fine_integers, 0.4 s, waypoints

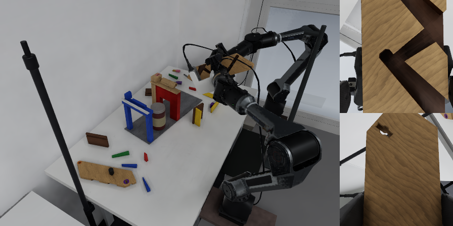R 230 0 330, 38 90 -23, -51 0 -86, 67. L 205 10 340, 37 -90 -23, 52 0 85, 88. Camera -27 787 775, 38 -68 -63, -87 -49 0
23035,1,32972,-16263,7763,644,6667,20468,983,33999,16274,7824,-760,8800

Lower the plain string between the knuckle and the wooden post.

23053,47,32953,-16312,7694,731,2510,20725,1039,34421,16234,7758,-478,8800
